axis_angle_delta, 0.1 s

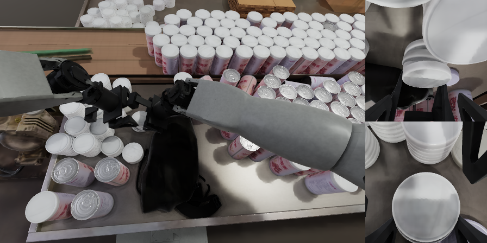R 534 15 31, 10 58 -81, 99 -16 0, 63. L 534 54 75, 5 -49 -87, 99 11 0, 74. Camera 259 -60 550, 45 -9 -89, -8 -100 6

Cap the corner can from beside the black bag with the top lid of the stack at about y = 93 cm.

right rotation: -0.67 0.71 0.22 0.1; gripper: 6.0
left position: 0.1 -0.1 -0.5; rotation: -0.66 -0.61 0.44 0.7; gripper: 7.4
